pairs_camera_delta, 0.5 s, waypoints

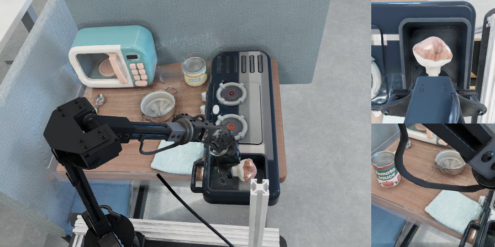R 95 105 783, 30 57 76, -9 81 -57, 14. Camera 744, -13 -60 -79

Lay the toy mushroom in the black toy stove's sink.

position x=+6 y=+12 z=+8 rotation rx=-0.3 ry=+0.2 rz=+0.4 grip=-6
